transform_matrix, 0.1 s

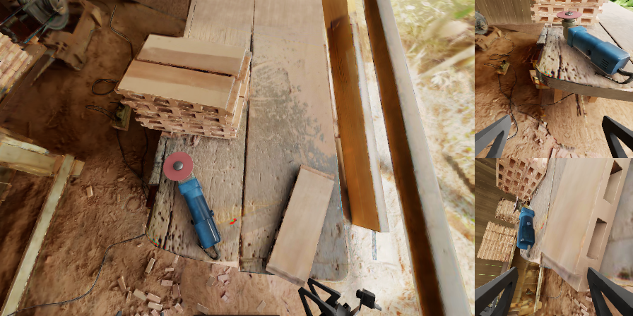R 508 -187 63, 73 60 -33, 7 -55 -83, 76. L 450 221 75, 93 -2 -37, -2 -100 1, 99. Camera 645 -11 634, 35 0 -94, 0 -100 0
right matrix: 0.685 0.071 0.725 0.508 -0.582 -0.546 0.603 -0.187 0.439 -0.835 -0.333 0.063; gripper: 0.076
left matrix: 0.371 -0.022 0.928 0.450 0.000 -1.000 -0.024 0.221 0.929 0.009 -0.371 0.075; gripper: 0.099

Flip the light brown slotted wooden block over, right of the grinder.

right matrix: 0.716 -0.006 0.699 0.539 -0.637 -0.418 0.648 -0.239 0.288 -0.909 -0.303 0.069; gripper: 0.077
left matrix: 0.371 -0.022 0.928 0.451 0.000 -1.000 -0.024 0.221 0.929 0.009 -0.371 0.077
